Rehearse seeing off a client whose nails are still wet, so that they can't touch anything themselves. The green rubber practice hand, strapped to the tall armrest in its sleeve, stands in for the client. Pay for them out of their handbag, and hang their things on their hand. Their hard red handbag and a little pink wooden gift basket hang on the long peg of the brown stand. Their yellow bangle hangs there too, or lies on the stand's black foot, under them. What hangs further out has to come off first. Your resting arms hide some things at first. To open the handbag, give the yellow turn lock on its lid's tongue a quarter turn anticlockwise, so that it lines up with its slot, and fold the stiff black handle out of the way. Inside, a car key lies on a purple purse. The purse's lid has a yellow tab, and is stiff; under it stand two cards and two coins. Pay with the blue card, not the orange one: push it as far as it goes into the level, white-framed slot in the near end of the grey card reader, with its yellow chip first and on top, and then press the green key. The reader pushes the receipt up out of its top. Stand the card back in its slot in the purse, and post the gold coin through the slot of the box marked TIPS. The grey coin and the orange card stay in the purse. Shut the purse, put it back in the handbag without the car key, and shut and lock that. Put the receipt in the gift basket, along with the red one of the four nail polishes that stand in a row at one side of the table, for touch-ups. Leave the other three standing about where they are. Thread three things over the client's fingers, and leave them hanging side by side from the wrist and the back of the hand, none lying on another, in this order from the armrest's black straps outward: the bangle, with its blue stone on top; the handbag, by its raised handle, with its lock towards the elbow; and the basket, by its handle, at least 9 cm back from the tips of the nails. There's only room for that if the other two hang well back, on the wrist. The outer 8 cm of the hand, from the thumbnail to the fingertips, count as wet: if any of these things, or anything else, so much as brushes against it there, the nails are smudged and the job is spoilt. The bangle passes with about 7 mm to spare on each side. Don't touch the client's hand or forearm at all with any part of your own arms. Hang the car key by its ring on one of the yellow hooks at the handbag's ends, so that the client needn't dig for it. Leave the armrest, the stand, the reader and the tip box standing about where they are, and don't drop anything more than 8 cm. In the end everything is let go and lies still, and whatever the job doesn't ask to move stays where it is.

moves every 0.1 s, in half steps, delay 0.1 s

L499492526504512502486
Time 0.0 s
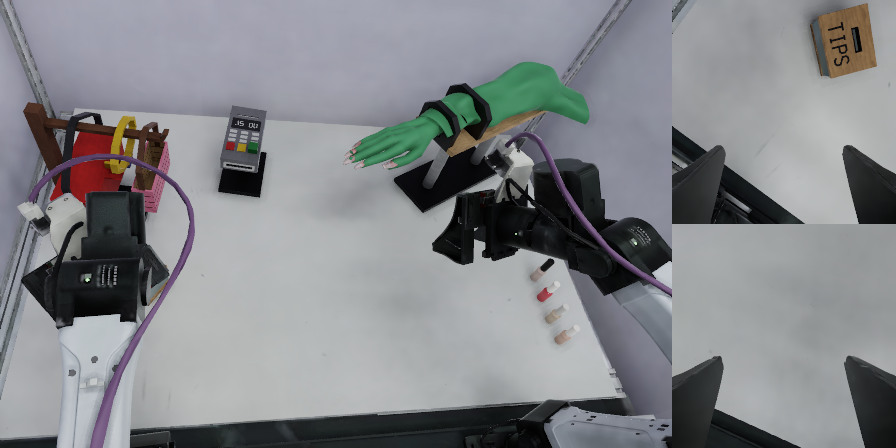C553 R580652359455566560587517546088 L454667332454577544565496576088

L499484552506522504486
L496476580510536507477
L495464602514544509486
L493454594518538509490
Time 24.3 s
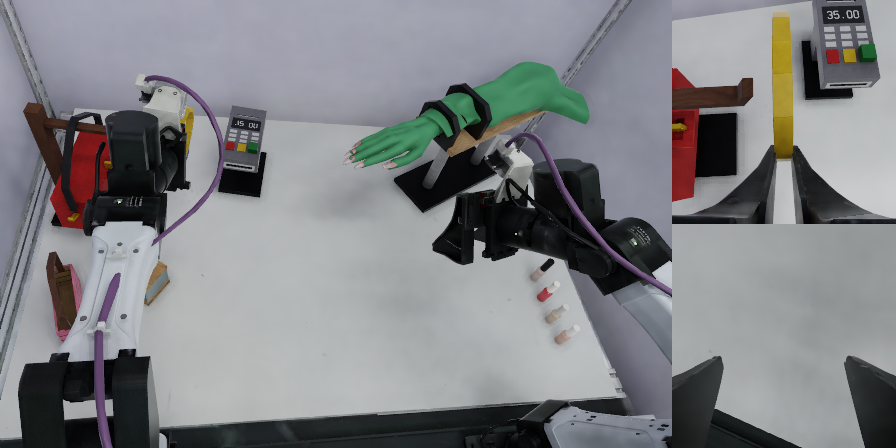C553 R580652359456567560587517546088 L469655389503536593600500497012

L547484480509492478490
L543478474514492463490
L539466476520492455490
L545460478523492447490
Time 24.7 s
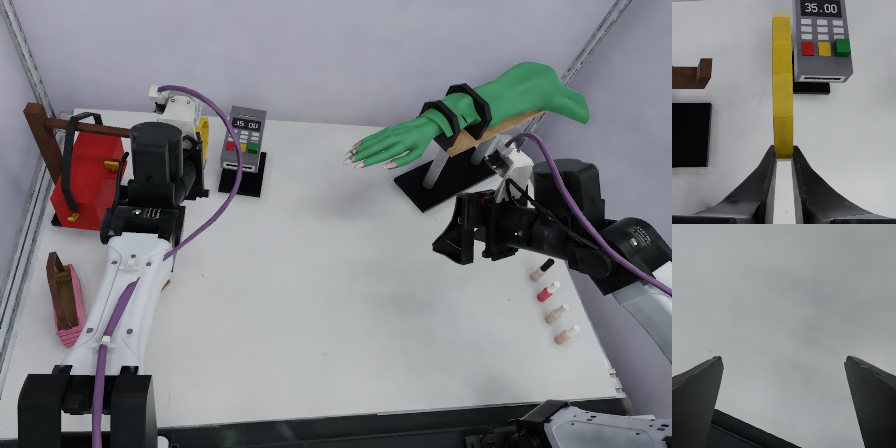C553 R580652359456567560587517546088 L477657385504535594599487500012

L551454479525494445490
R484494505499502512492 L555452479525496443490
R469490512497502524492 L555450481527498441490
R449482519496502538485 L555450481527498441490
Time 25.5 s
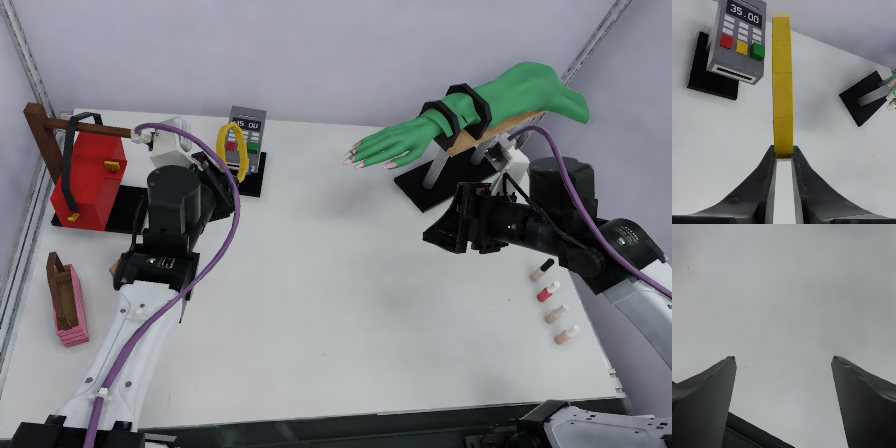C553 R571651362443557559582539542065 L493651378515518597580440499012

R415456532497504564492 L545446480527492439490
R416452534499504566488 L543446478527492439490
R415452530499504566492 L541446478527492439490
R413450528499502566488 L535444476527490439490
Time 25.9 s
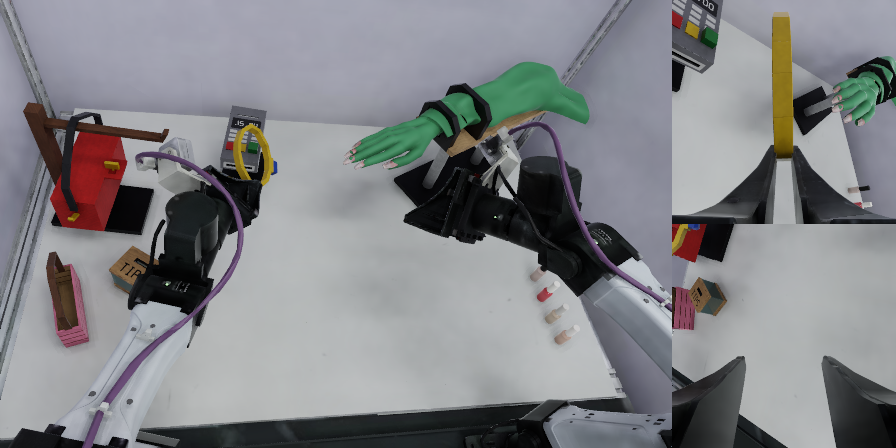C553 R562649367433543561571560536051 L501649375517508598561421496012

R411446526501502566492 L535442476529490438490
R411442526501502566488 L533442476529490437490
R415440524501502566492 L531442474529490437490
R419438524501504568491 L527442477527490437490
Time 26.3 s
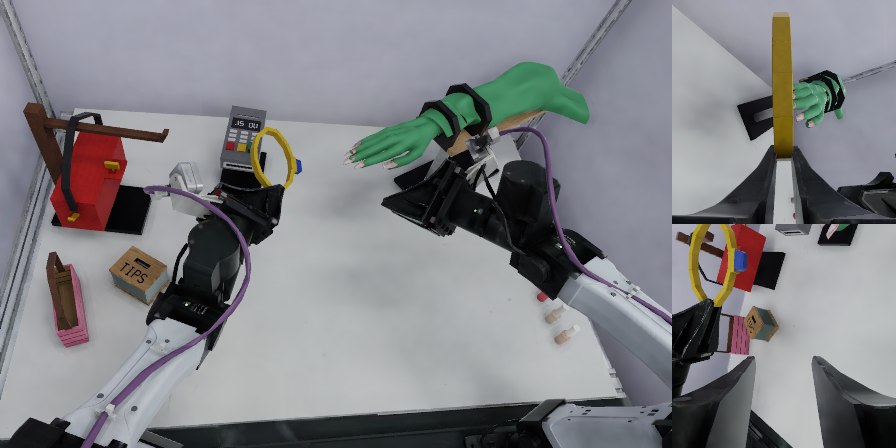C553 R551646370426528561556576533039 L508646371516497599541409491012

R425438524503504566495 L525450479525488439490
R445444517505504552500 L511462487520490453490
R453444518506506548500 L505468488516490457490
R463446516506506544500 L499468488516490461490
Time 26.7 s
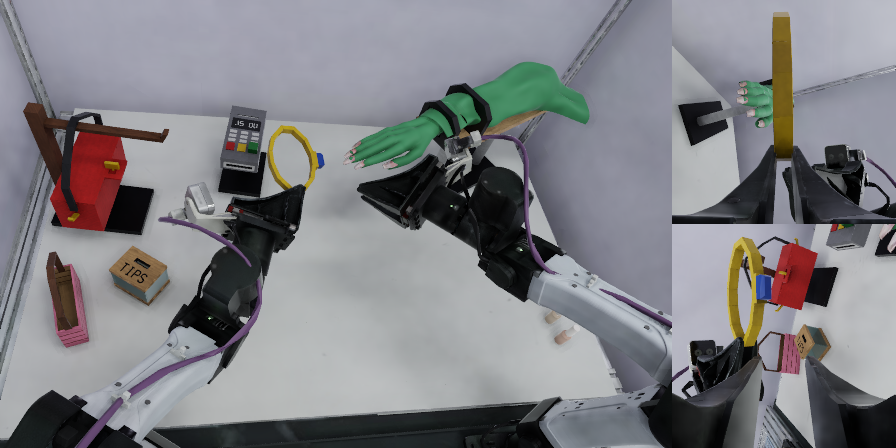C553 R541643373422511561536588530033 L514641368512486598519403484012

R463450516506506542500 L503470486514492463490
R467464512504506536500 L509480486512496467490
R472468509501506530500 L503486488509496474490
R478468507503504528500 L499488488509494478490
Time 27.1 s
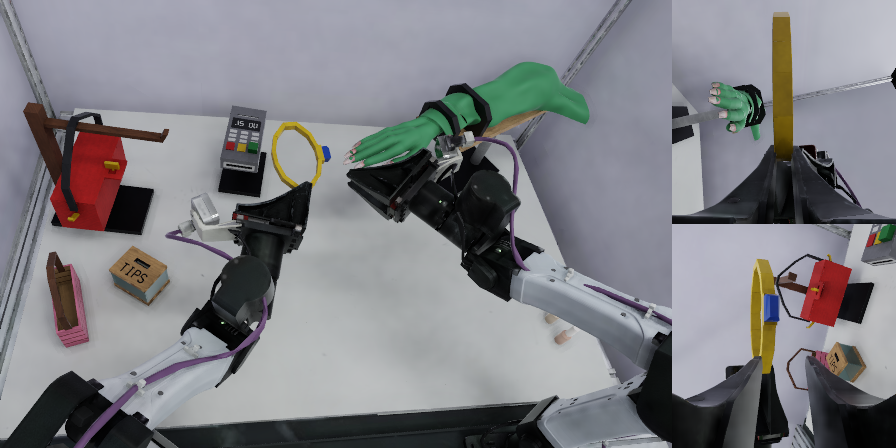C553 R535639375422498563522593529033 L516638367507479598503402479012

R480470507503504526500 L499490488507496480490
R480472507503504524500 L502492490507496482490
R480476505501504522500 L502494490505498482490
R482476501503502520500 L502496492505498486490
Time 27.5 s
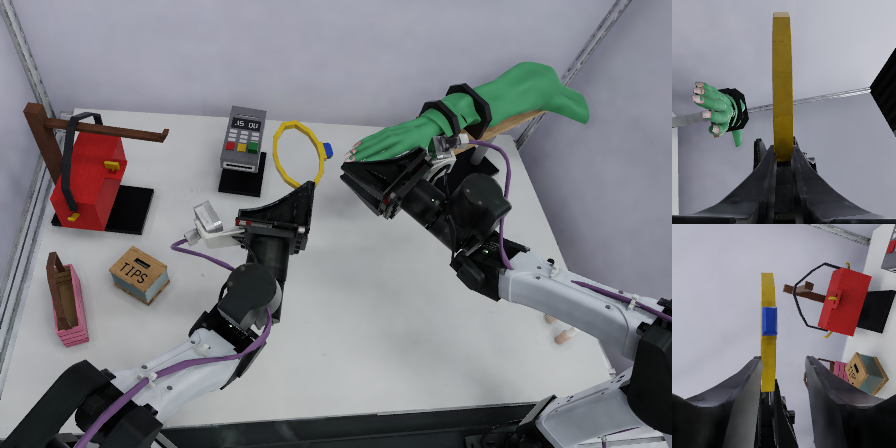C553 R533638377424493564515595528033 L517637366503477597496403477012

R488476501503502516500 L498498492504498490490
R494478500505502512500 L496500494504498494490
R496480498504502510500 L496502496
R496482498504502508500 L498504496
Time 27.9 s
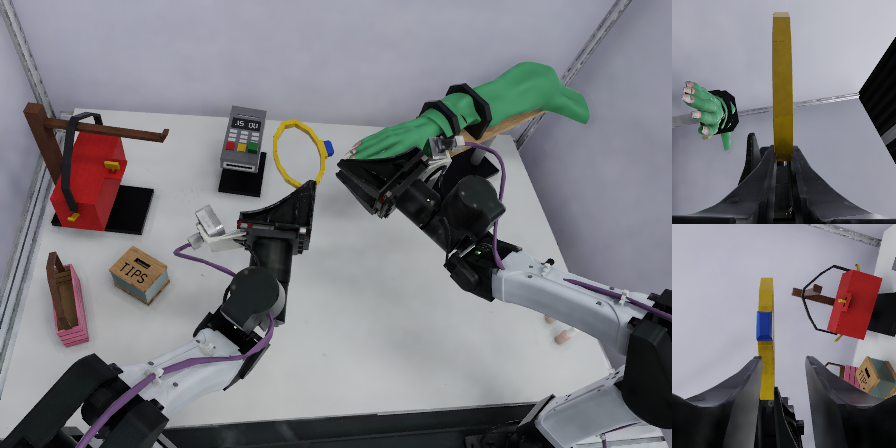C553 R531637377424489564510595528033 L517636365501475597492404475012

R496484498504502506500 L500506496
R496488498504502504500 L500506496
R496492498 L500504498
R498496500
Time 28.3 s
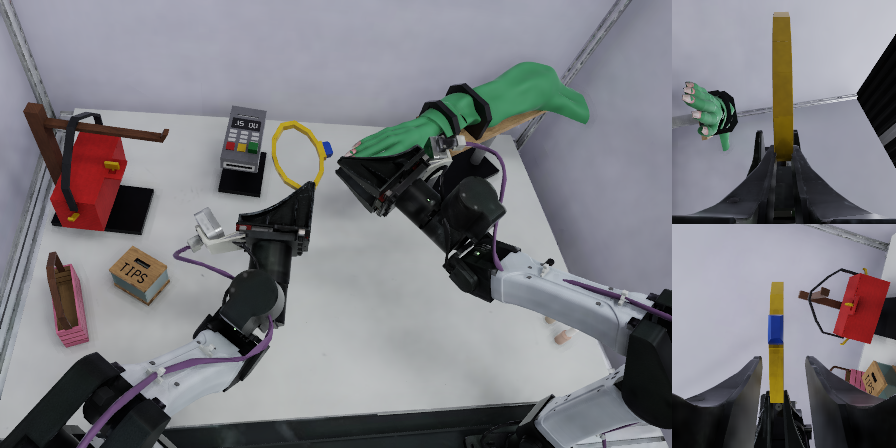C553 R531635377425486565508595530033 L517636365501474597491404475012

hold
hold
hold
hold
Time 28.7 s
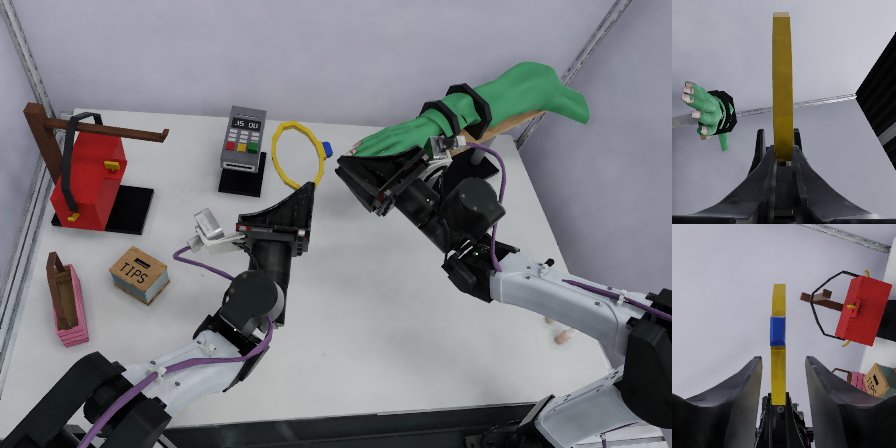C553 R531635377425486565508595530033 L517636365501474597491404474012

R490496508
R483494515
R477490519500498500500
R483482513
R486478509
R488478507
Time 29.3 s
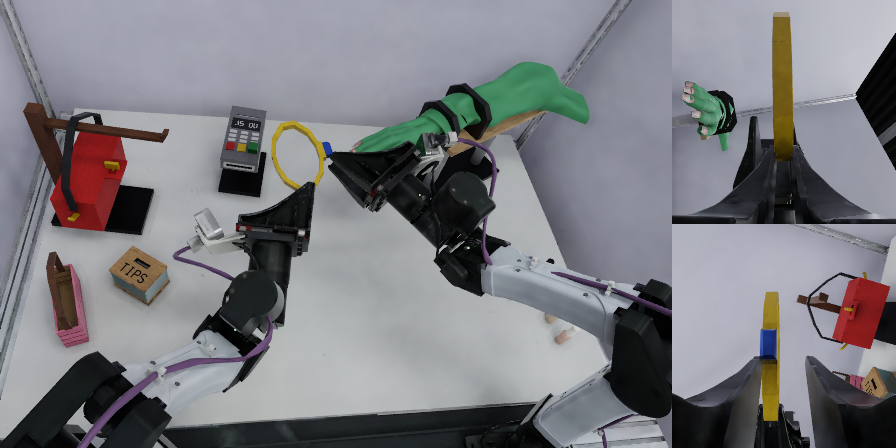C553 R528635380425486565508595529033 L517636365501474597491404474012

R484480509
R483486511
R481490511
R484492509
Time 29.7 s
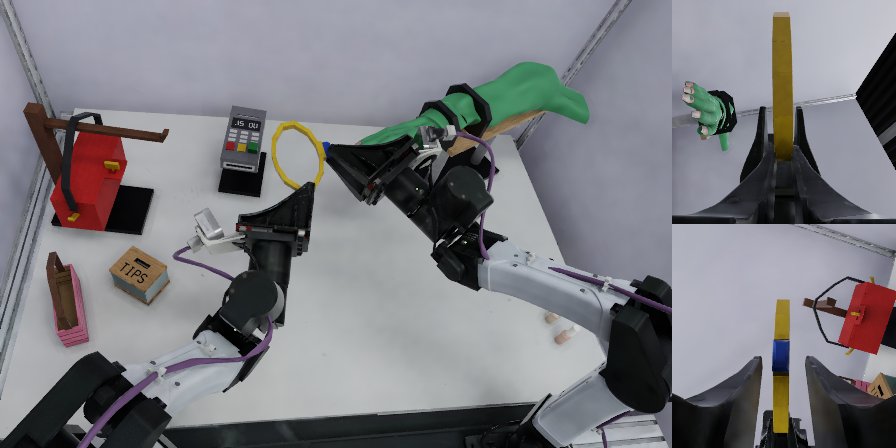C553 R526633381425485565507595531033 L517636365501474597491404474012

R490494506
R494496504
R496496502
R496496502
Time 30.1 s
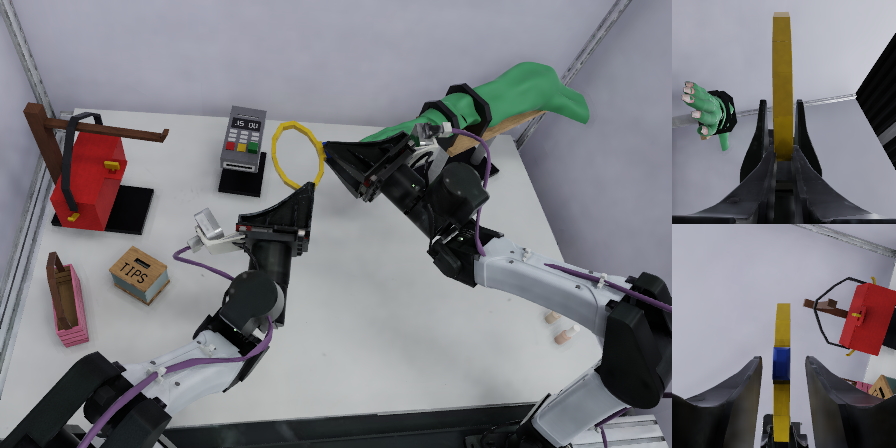C553 R525633382425485565507595531033 L517636365501474597491404474012

R498496502
R498496502
hold
hold
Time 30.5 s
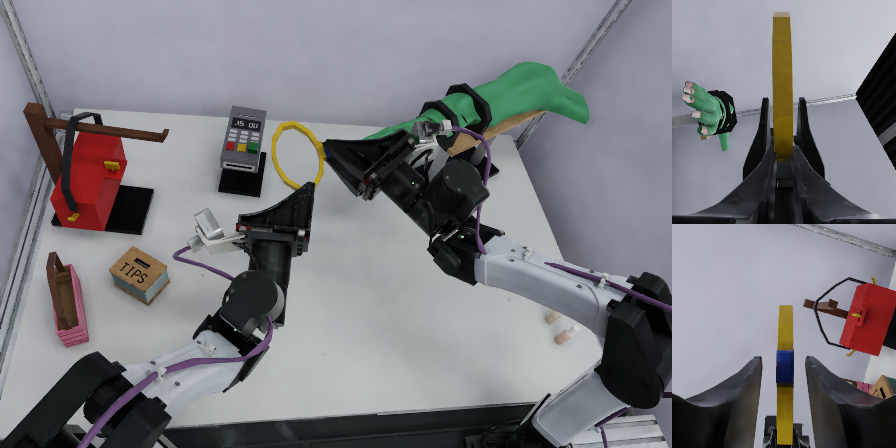C553 R525632382425485565508595530033 L517636365501474597491404474012

hold
hold
hold
R500498498500498500468
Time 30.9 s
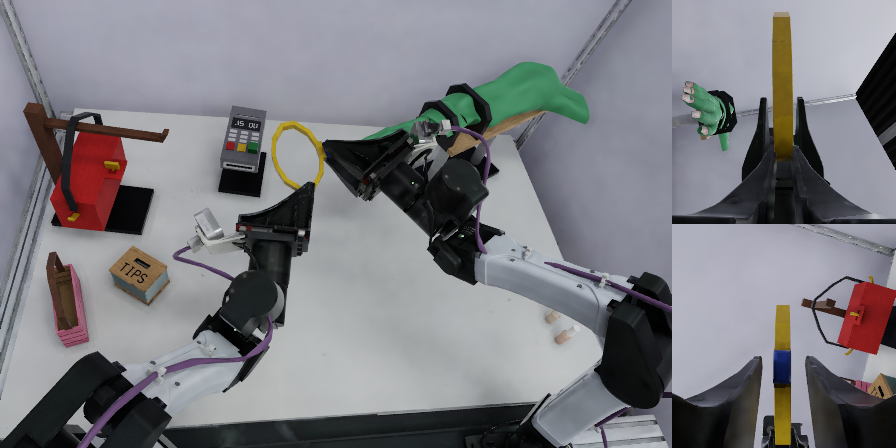C553 R525633382425487565508595529033 L517636365501474597491404474012

R500498498500498500468
R500496498500498500480
R500498500500498500489
R500498500500500500489
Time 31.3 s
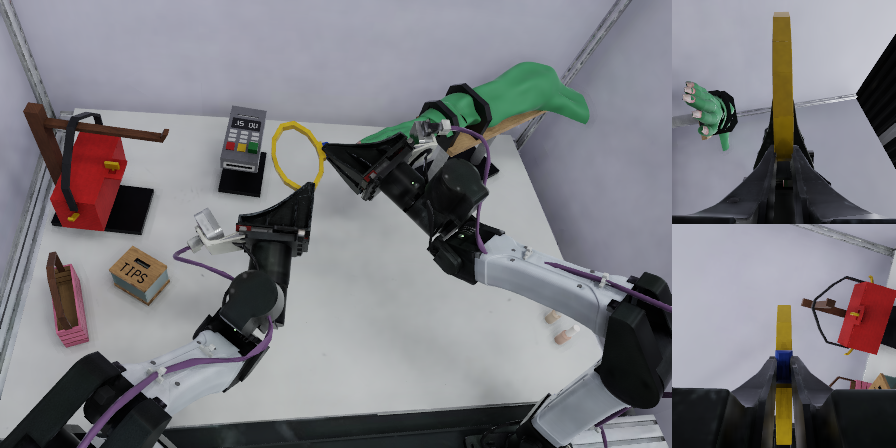C553 R525633382425487565508595529011 L516637365501474597491404475012

R500498500500500500489
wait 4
L502500500500502500517
L502500500500500500517
L502500500500502500515
hold
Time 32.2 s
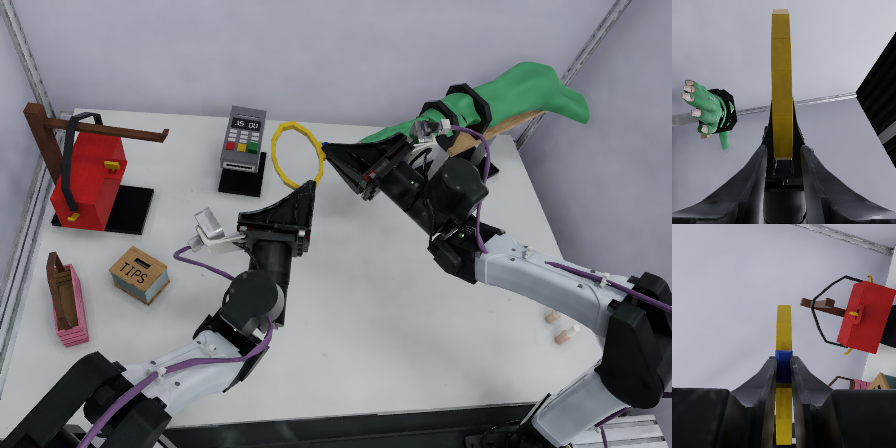C553 R525633382425487565509595529011 L517637365502474597491404475027

hold
hold
hold
L499508474
L498514450
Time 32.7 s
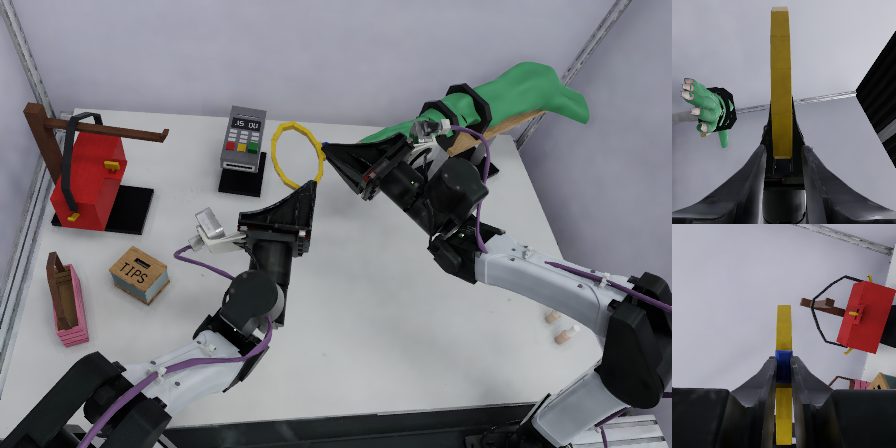C553 R525633382425487565509595529012 L517637365502475597491404475028

L494520426
L490508412502494498500
R496492508508498492490 L481496441504490498500
R493488516515498481490 L478490469504488498500
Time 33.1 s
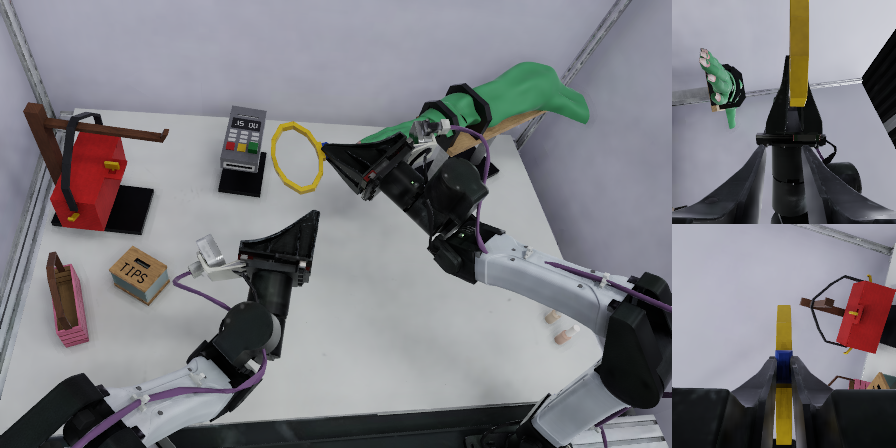C553 R525633382425487565509595529012 L520642352508477597490403477028

R487492525522496467490 L476488495504486498500
R483508529526494455490 L480494501502488500500
R487534527525494445490 L484498507507492512505
R489552523523494439490 L487500513511496523505
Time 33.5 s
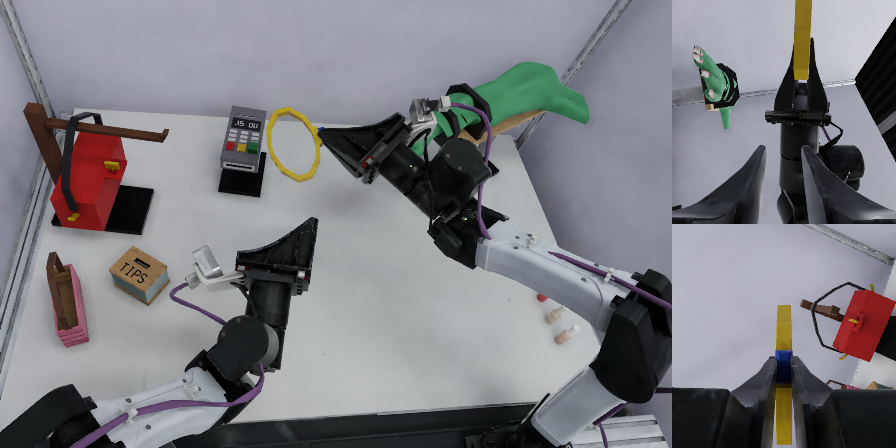C553 R522627385422488561518589541012 L518640351504475597490404476029

R493562512523492437490 L489504519516502537509
R496562508523492437490 L497504520518508547506
R502560504523490437490 L505500518523514553508
R506558504523492437490 L513498513523518555505
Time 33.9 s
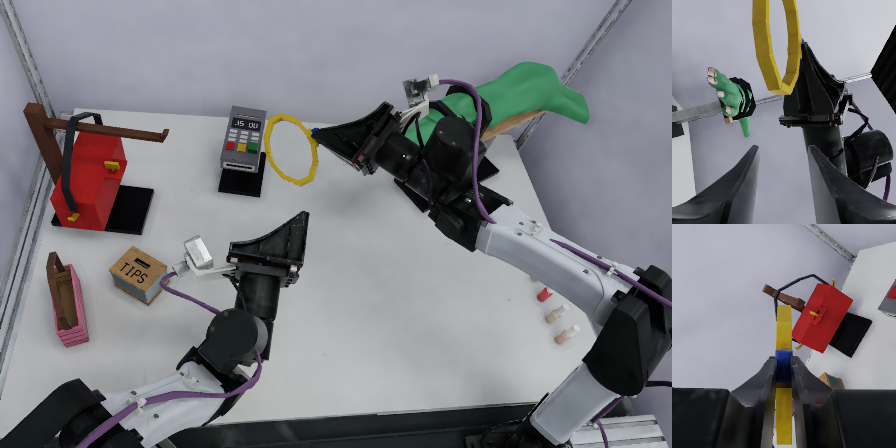C553 R521631386418501557538577552012 L515642356507471595508405471039

R506558504523490437490 L517498511525518557508
R508558504525490437490 L518498509525520559505
R508562502523490437490 L521498511525520559508
R510562500523490437490 L519496511527520559505
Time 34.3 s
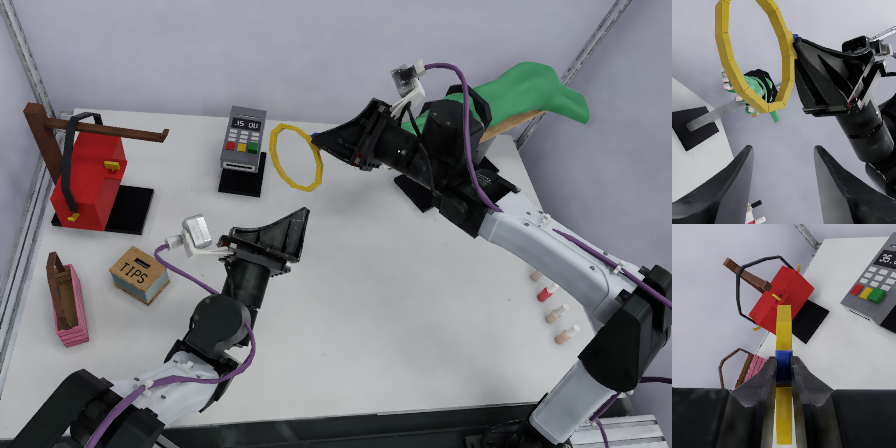C553 R521634387418515555552558562012 L515645359521468593531412463047

R512562497523490437490 L519488513529520557508
R510558496523488437490 L519480513531520557505
R510558492525488437490 L517470515533518556507
R510558494525490437490 L515468515535518556500
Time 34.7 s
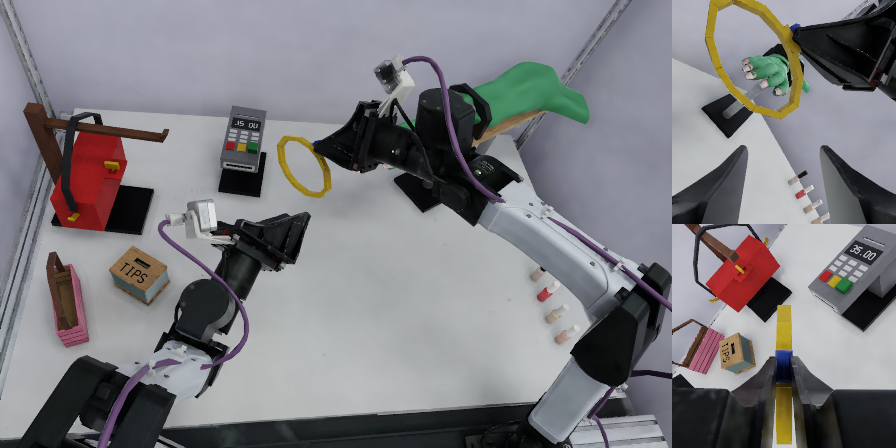C553 R522638387420528553560536571012 L515649362536469588549426454056

R512558493525492437490 L513478517531518557507
R514556497525492437490 L511490521527516559505
R524550507519496443490 L511494521525516559508
R533546516516500451490 L511494523527516559505
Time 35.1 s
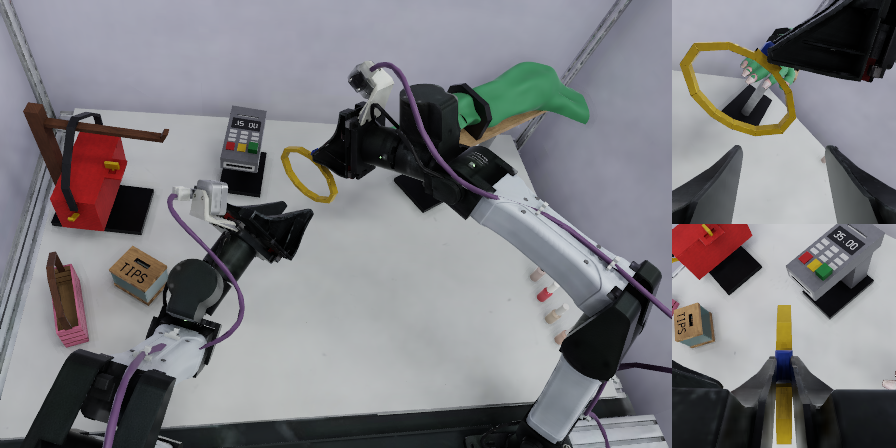C553 R522642386425539553562515577012 L516648364549470582560444443063

R543538528510506463490 L509496522523514553505
R546530530505508476490 L507498520520512545500
R544524532503510484490 L505498516516508537500
R540518532501510488490 L503494516515506529500
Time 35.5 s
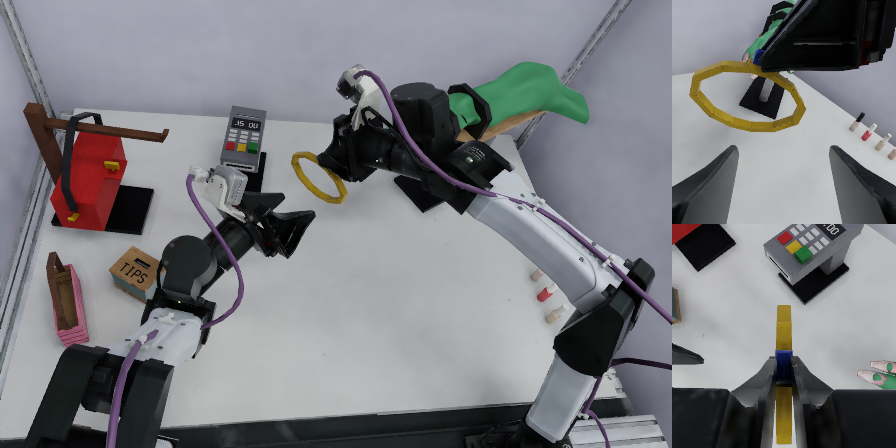C553 R526645388431547555564502577012 L517650366562476575567466434068

R533516528502508490490 L499490516511504521500
R523516517500506490490 L497490520513504525500
R516514509500504492490 L495490522515504529500
R512514507500502492490 L495488524518504533500
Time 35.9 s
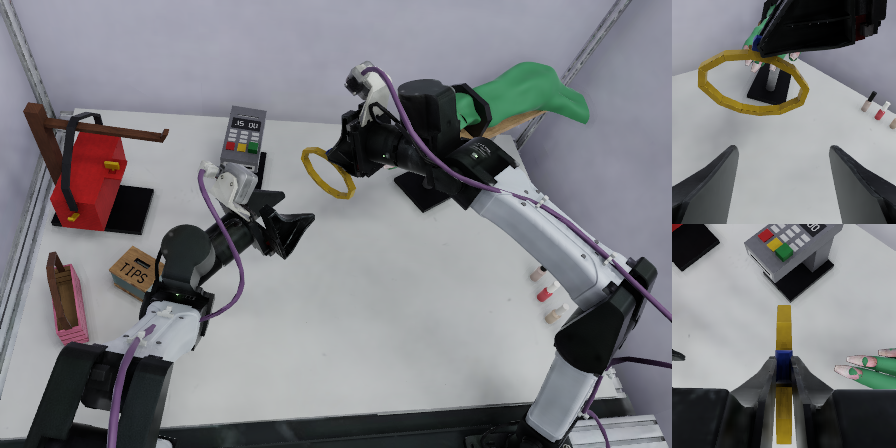C553 R529645391433547558566501575012 L517651367567481572568477431068

R512514507500502492490 L495492526518506537500
R510514507500502492490 L495494526518506539500
R510512506500502494490 L497494522513504529500
R508510506 L497494514509502520500
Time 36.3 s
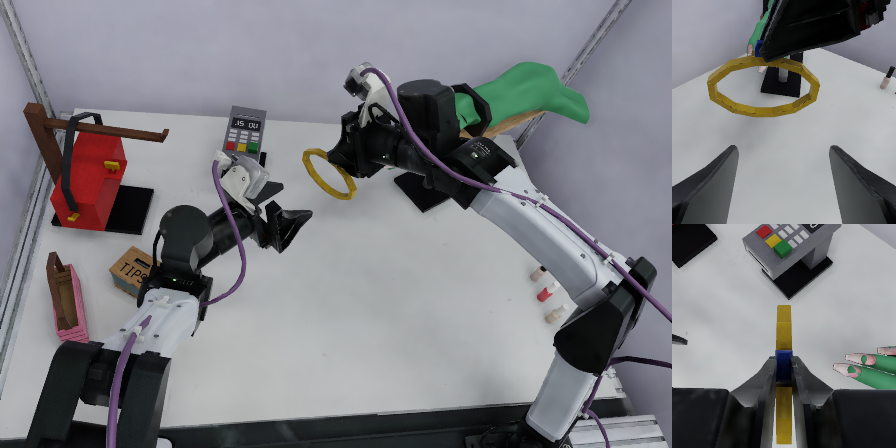C553 R529646391434548557566500575012 L517651369571486569568491427068

R506504504 L496494510506500510500
R504504502 L496488510506500506500
L494482510506498504500
L495482512506498502500
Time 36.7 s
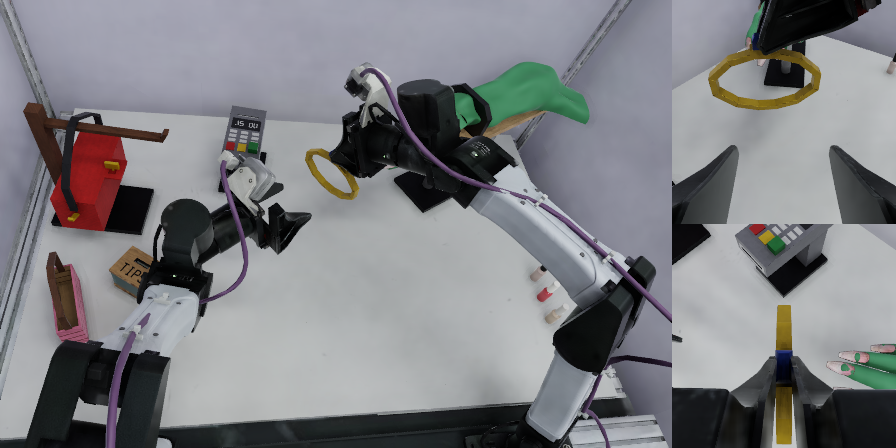C553 R530647392435549558566499575012 L517653369573489567567496426068

L494482510
L496486508
L498494504
hold
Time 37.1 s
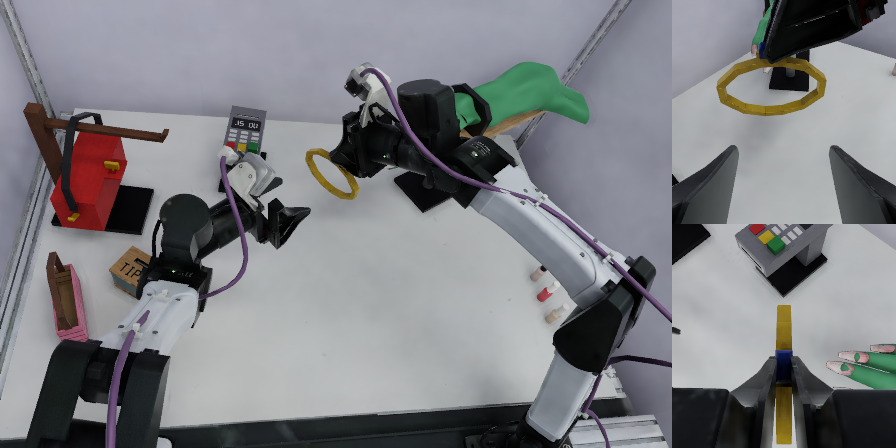C553 R530647392435549558566499575012 L516651371573488568568498427068

hold
hold
hold
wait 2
R498496500
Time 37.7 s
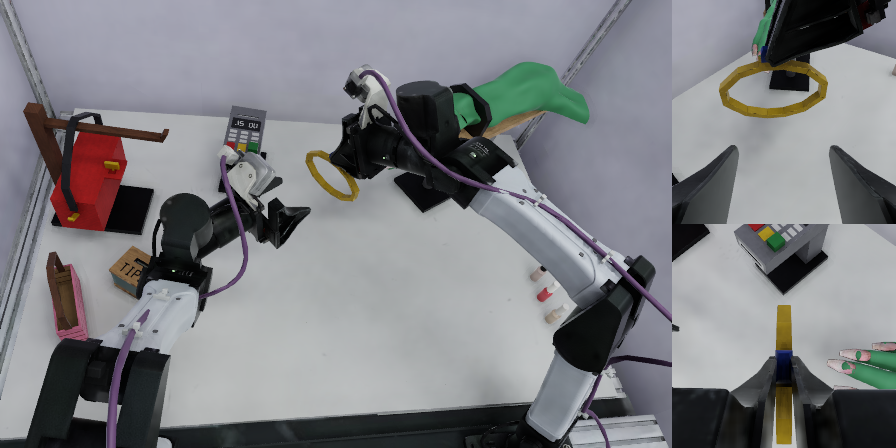C553 R530648392435550558566499575012 L516651371573488568568498427068

R498494500
R498494500
R498494500
R510494507502502502490
R521492517
R531492524502506502490
R535490526504508502490
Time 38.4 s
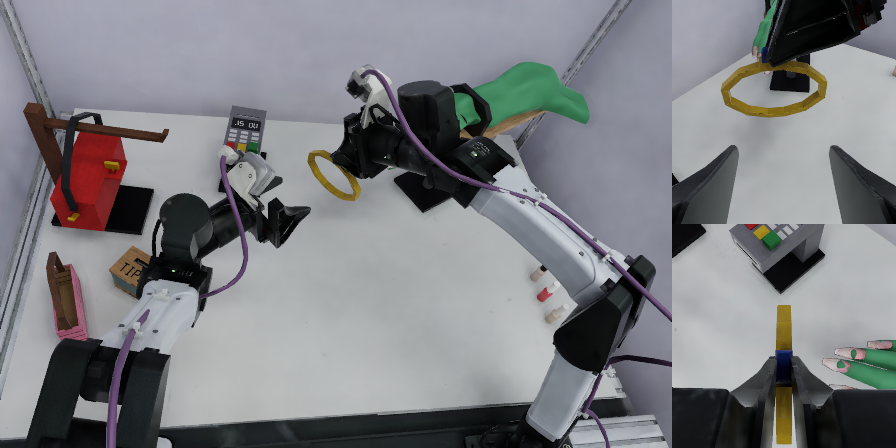C553 R532648393436550559568499574012 L516651371573488568568499427068

R531490522504506502490
R523488517504504502490
R519480513504502504490
R512478509506502504490
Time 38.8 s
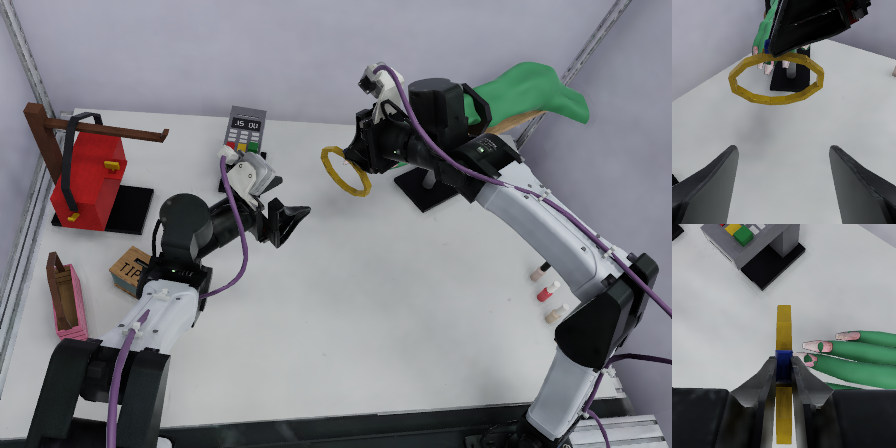C553 R537649398440551562571499570012 L516651371573488568568499427068

R510478507506502504490
R510478506506500504490
R512478507506500504490
R514480509504502504490
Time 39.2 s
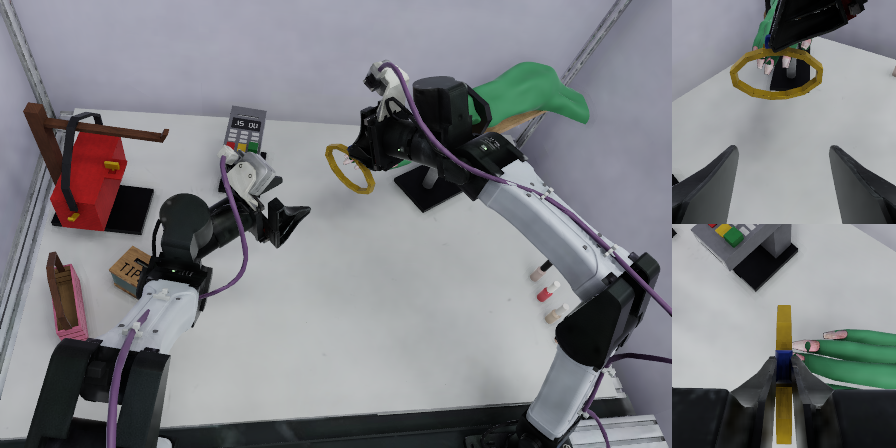C553 R539649400441551563572499569012 L516651371573488568568499427068

R514480509504502504490
R508480504
R502480498504498504490
R498480496504498504490
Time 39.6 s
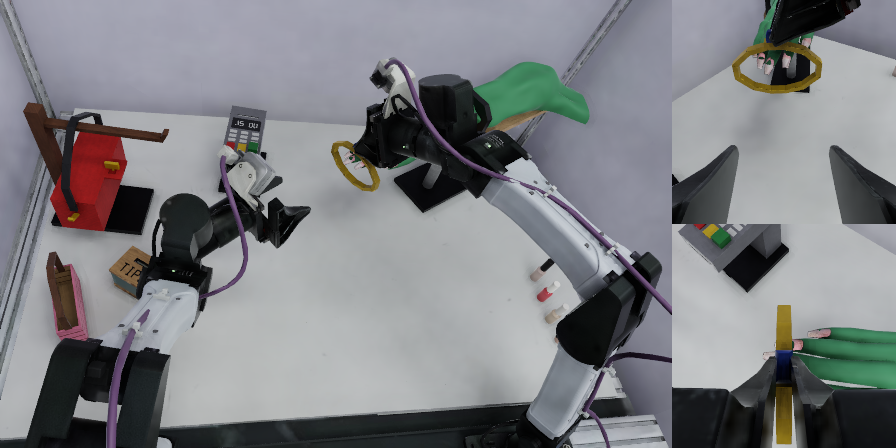C553 R541649401442551564574499568012 L516651371573488568568499427068

R498480496504498504490
R498480496504498504490
R498480496506498504490
R498480496504498504490
R498482496
R500484494
R500484494
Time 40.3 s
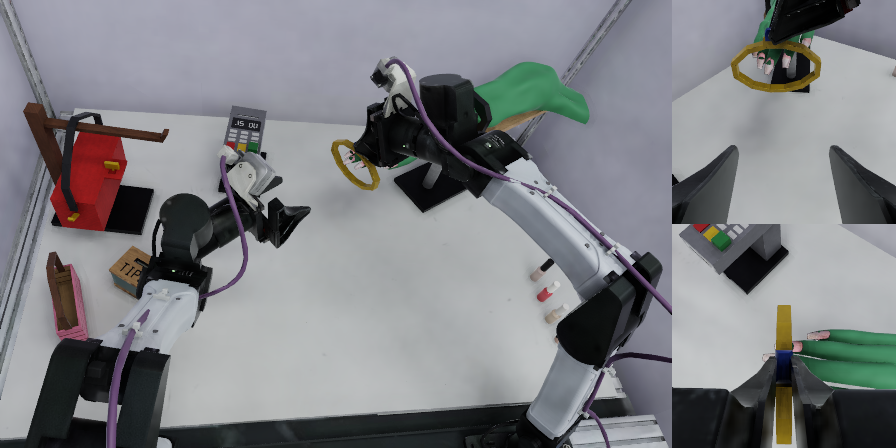C553 R541648401441550564574499568012 L516651371573488568568499427068

R500488496
R500494500
hold
R498506502
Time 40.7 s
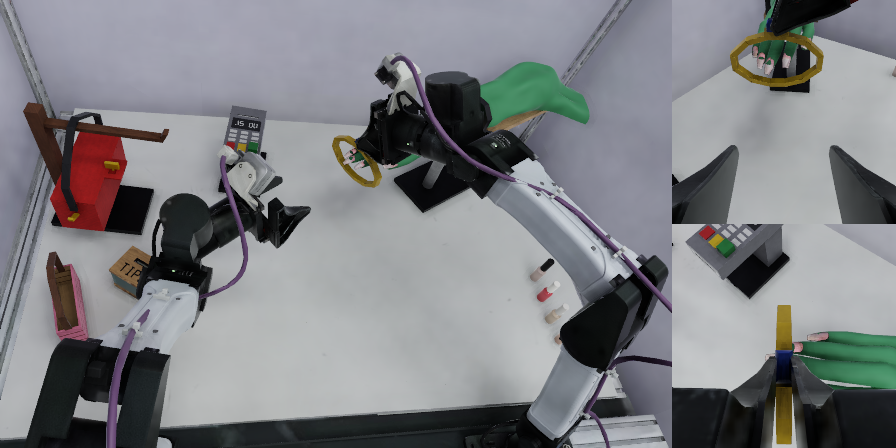C553 R541646401441548565573499568012 L516651371573488568568499427068

R498506502
R498506502
R500506502
R500506502
R500506502
R498506502
R498506500
R498506500
R500506502
R500506502
R500506502
R498506500
R510506509500502498490
R521504517500506498490
R531504524500508498490
R535504528500510498490
R537504528500510498490
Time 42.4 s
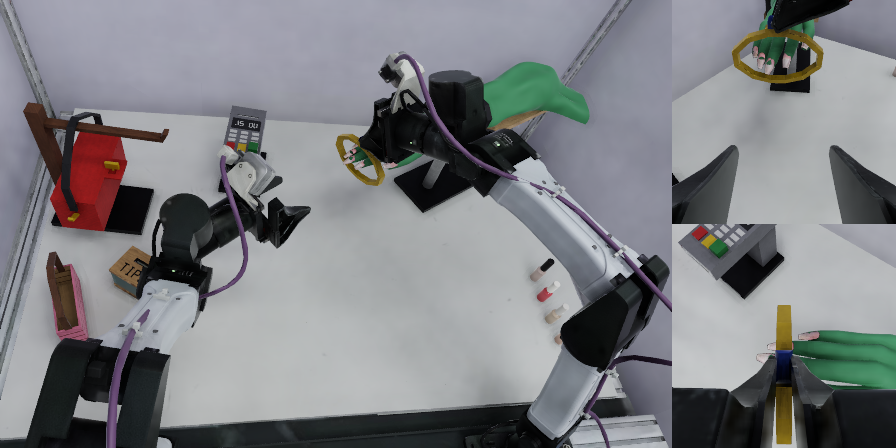C553 R544646403442548566575499567012 L516651371573488568568499427068

R535504526500510498490
R535504526500510500490
R537504526498510500490
R537504526498510500490
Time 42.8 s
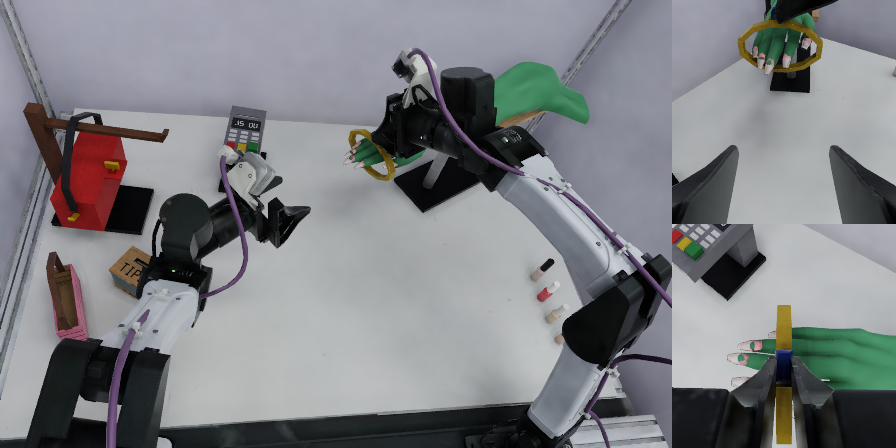C553 R549646407445548569578499563012 L516651371573488568568499427068

R537504526498510500490
R535504524498510500490
R535504522498508500490
R535504522498508500490
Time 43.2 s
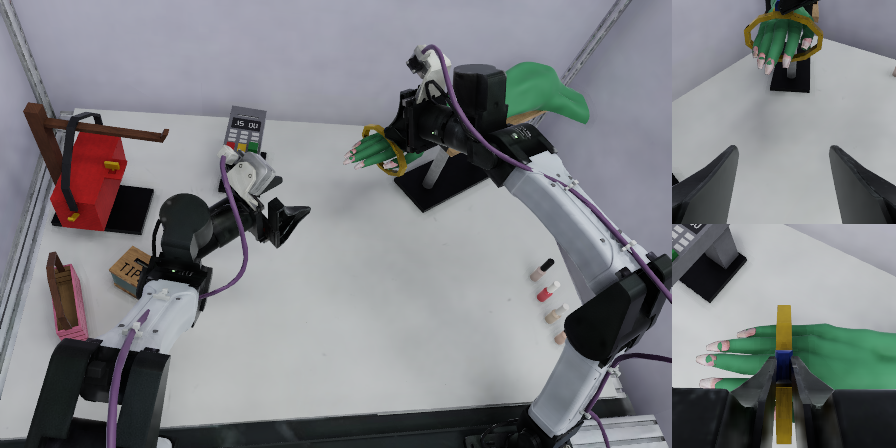C553 R555646410449548571581499559012 L516651371573488568568499427068

R535504522498508500490
R539502526498502498490
R542498530498494498490
R548496536498490498490
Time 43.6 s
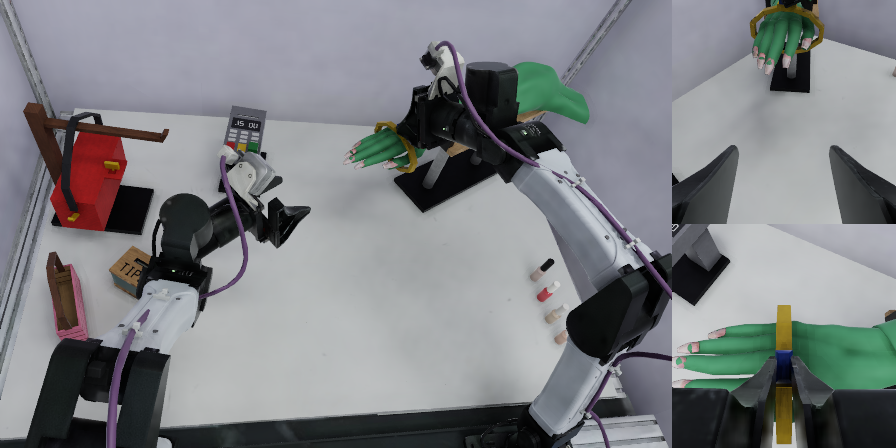C553 R562646415451548573583499556012 L516651371573488568568499427068

R550494538498486498490
R531500522498488498490
R523502519496490498490
R519506513496492498490
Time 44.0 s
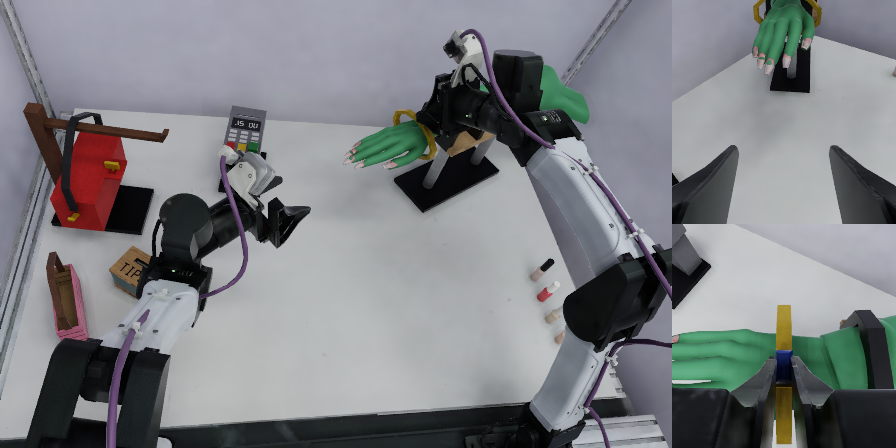C553 R571644422450547573582498557012 L516651371573488568568499427068

R517504515496492498490
R515506511496494498490
R519508511496496498490
R516508509
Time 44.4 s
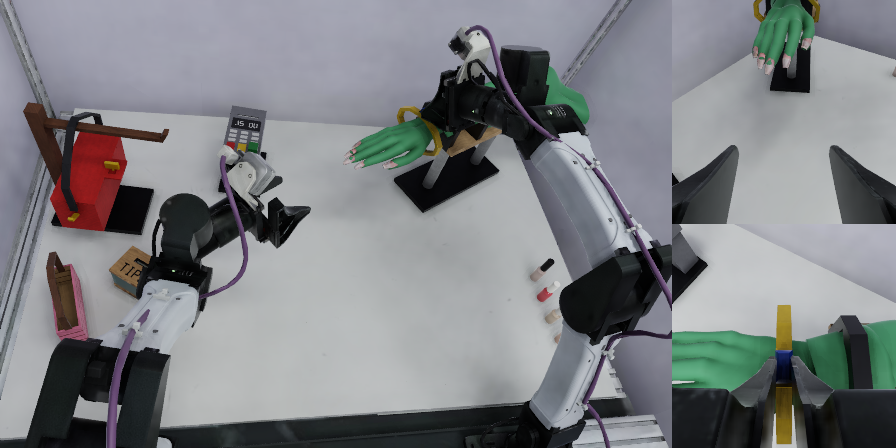C553 R573644424448547572580498559012 L516651371573488568568499427068

R514508507
R514506509
R514506509
R514504509
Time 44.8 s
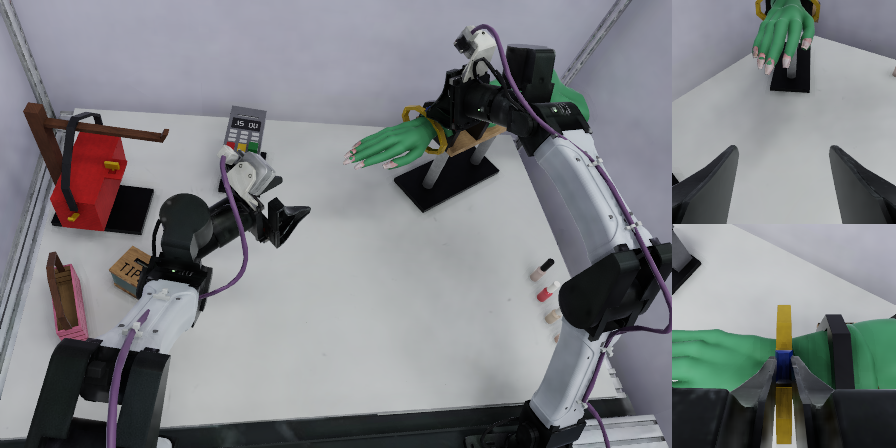C553 R576644426448547571580498560012 L516651371573488568568499427068

R512506507
R506506504
R502506500
R500506498
